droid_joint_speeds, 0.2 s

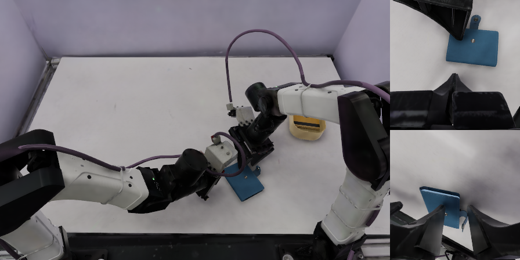R joints 19 104 63 -44 -19 -5, 259 -160 23, -3 33 -94, 43 -85 -31, 38. L joints -65 97 39 26 -10 -6, 200 -66 49, 51 -69 -52, -81 -59 -1, 0. Camera -123 2 705, 59 -2 -80, -3 -100 0

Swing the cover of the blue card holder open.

[0.00, 0.03, 0.00, 0.00, -0.01, 0.00, 0.59, 0.00, 0.01, 0.01, 0.00, 0.01, 0.01, 1.00]
